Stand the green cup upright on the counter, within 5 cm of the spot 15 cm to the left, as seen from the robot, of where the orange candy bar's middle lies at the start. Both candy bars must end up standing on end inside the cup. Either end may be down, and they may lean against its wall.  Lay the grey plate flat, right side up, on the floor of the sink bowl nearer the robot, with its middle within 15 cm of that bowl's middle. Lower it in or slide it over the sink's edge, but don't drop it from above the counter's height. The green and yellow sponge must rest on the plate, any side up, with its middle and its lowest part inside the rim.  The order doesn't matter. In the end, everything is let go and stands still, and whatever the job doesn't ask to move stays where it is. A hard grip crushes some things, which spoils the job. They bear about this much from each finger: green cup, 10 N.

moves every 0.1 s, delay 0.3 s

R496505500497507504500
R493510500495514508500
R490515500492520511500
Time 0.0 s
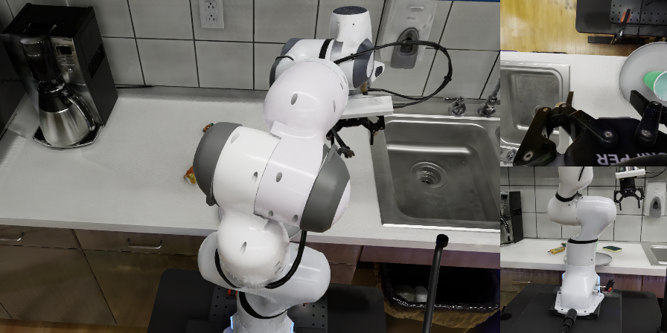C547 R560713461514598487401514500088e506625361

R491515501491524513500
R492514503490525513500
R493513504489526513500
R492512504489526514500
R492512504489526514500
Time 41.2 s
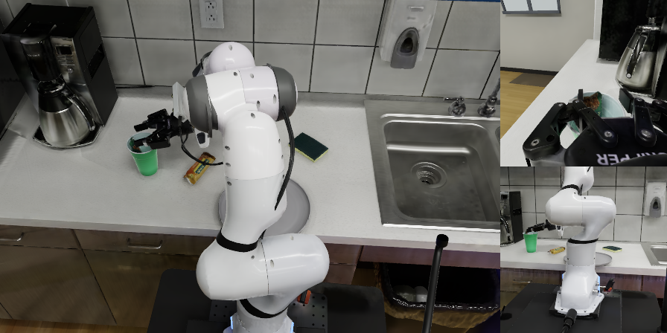C547 R411746507404523485485499599061e493648431

R500499498
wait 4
R501500498
R501500498
R501501498
R501501498
hold
hold
hold
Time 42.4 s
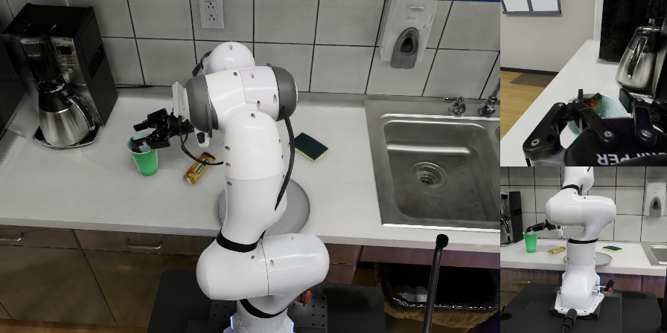C547 R411746507404523485485499599061e493648431

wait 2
R510483502501500499500
R519465503501499498500
R525469500505495492500
R527477496507492487500
R525492493509489484500
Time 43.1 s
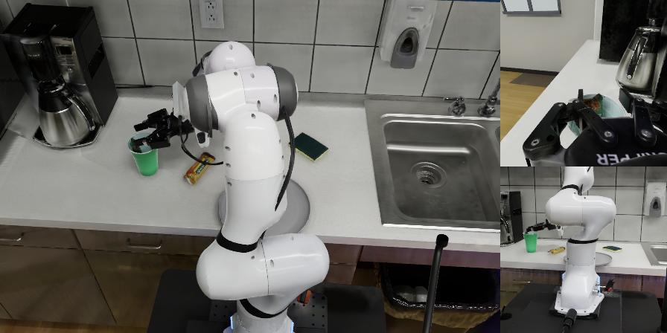C547 R413743507404524485484498599061e494646429

R521503492510488482500
R519511494511488480500
R518515497512488479500
R517514499513488479500
R517513501514488479500
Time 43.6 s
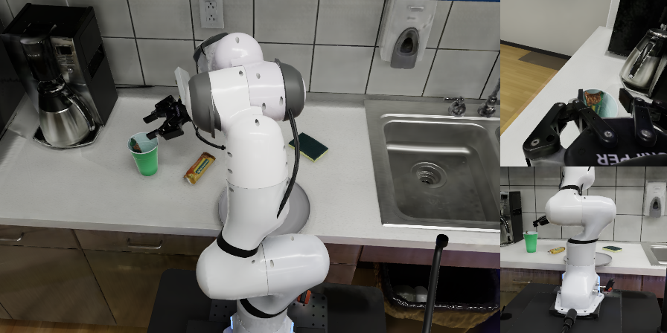C547 R423738504413543477470489595061e496641423

R518512502514487480500
R518511502515487480500
R519511502515487480500
R519511501515487480500
R520511499515487480506
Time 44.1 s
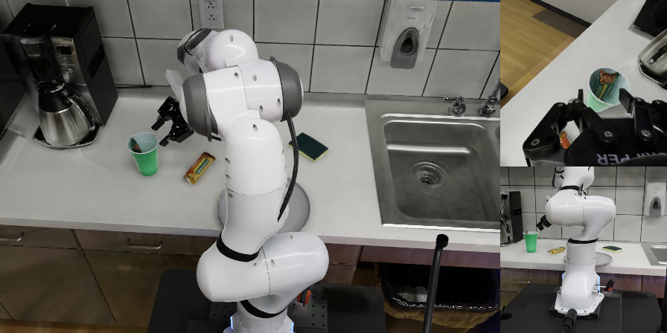C547 R431743502431567472450485585061e494637418

R520512497515487480506
R521511496514488480505
R521511496514488481500
R521510496514488481500
R521510496514488481500
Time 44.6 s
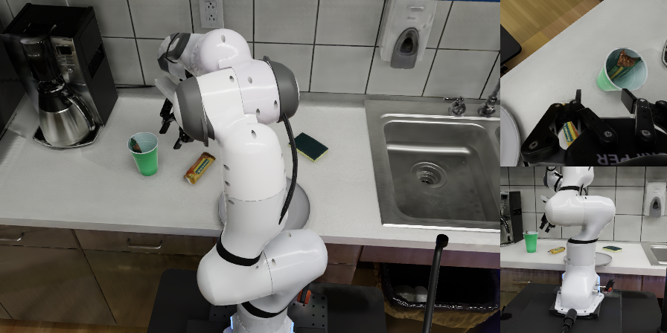C547 R439747501456587476432485571066e492635413

R514506497511492486500
R512505497510493487500
R512505498509493488500
R512505498509493488500
R508504499507496492500
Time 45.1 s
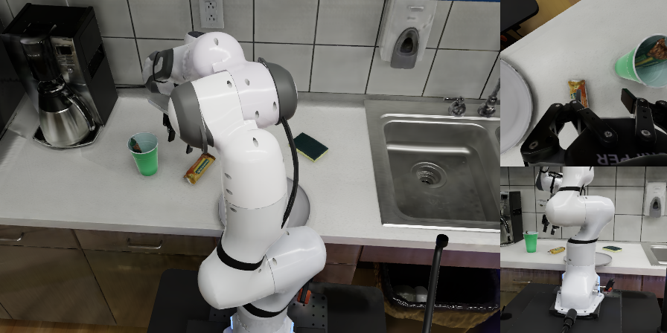C547 R446751500478597485419491558066e491632407

R506503499506496493500
R507503500506496493500
R508503501507496492500
R507503500507495492500
R505503500507496492500
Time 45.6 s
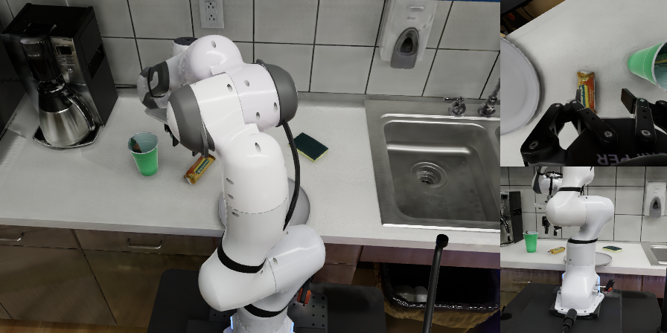C547 R450753499491599492414496551066e491631404

R503501500505497495500
R500500501504499497500
R499499502
R499499503
R498499503
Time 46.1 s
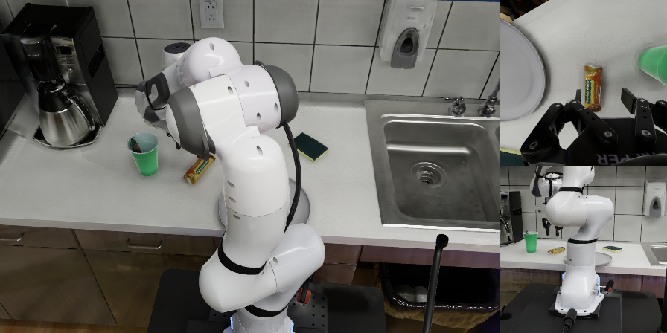C547 R453754498499600498411500546066e491630402

R498499503
R498500502
R498500501
hold
hold
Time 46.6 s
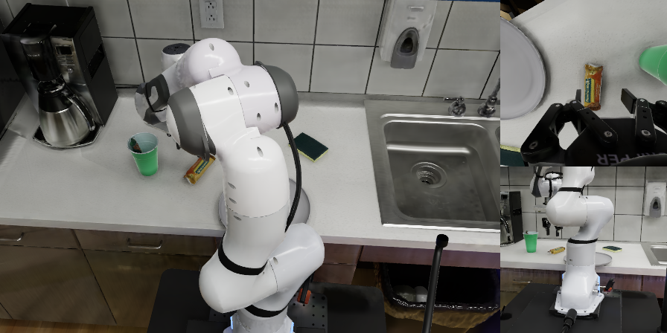C547 R453754498500600499411500546066e491630402

hold
hold
R500515498
R500530496
R500539495
R498545496
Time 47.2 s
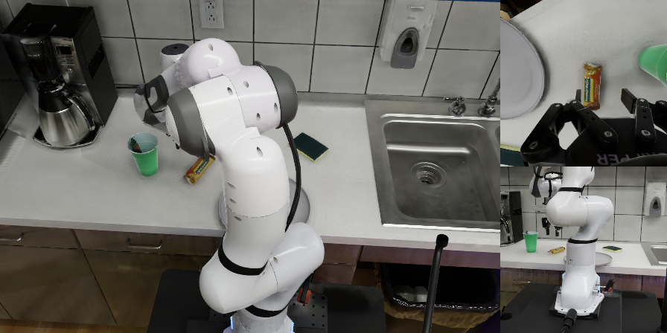C547 R453754498500600500411500546066e490630402

R497543498499501500500
R496538499
R495531500
R494526501
R494521501
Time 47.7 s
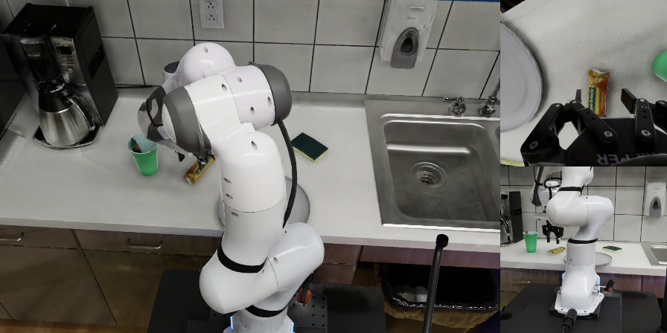C547 R454767496501600501411500546066e488632406

R494518501
R494516501
R494515500
R494514500
R493514500
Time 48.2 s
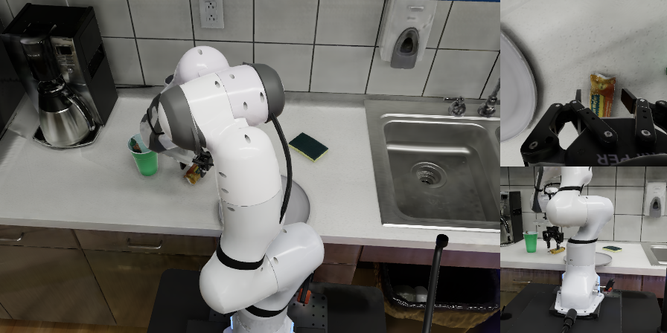C547 R454774496502600501411501546066e486634410

R493513500
R494511501498501502476
R494509501498501502476
R494507501498501502478
R494505502499501502488
